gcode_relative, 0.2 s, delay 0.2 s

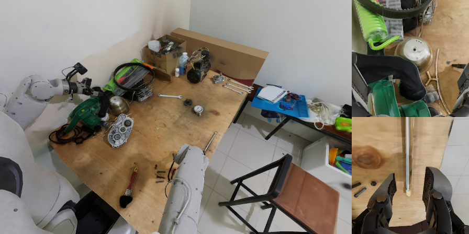R 369 -427 43, 0 0 -100, 0 -100 0, 38. L 460 234 222, 81 -15 -56, -17 -99 1, 121. Camera 190 -482 770, 50 34 -79, 56 -83 0

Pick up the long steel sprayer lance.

T1 G91 G1 X-0.6 Y-0.3 Z-1.5 A0.0 B0.2 C-0.1 S36.5
